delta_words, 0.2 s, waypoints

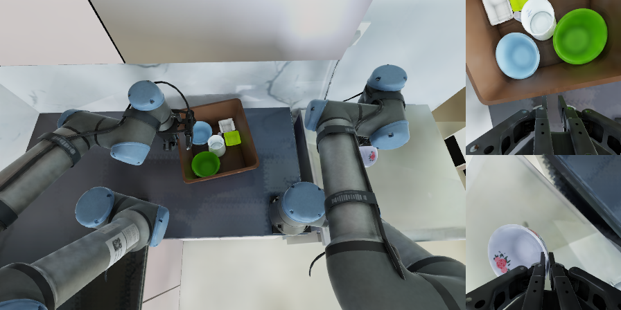R 401 733 365, 14 99 -7, -68 15 71, 6. L -222 737 385, -3 99 13, -2 13 -99, 19. Camera 890, -2 91 40, 100 2 0

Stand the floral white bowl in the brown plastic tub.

R left 71 up 12 away 19 cw 6 tipleft 3 close 6 L left 36 up 12 near 14 tipnear 6 tipright 1
